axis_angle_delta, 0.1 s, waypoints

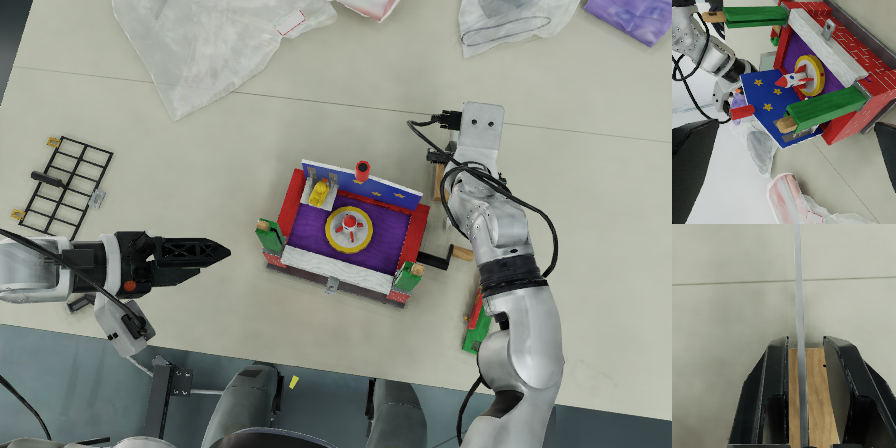R 467 -135 71, 70 4 -72, 4 -100 -1, 17. L 226 141 224, 27 -79 -54, -17 52 -84, 82. Camera 141 -16 837, 24 4 -97, 17 -98 0

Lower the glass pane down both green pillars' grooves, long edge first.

right position: 0.1 0.0 0.1; rotation: -0.56 -0.82 0.11 0.4; gripper: 0.0
left position: 0.0 0.0 0.0; rotation: 0.98 -0.17 0.10 0.6; gripper: 8.3
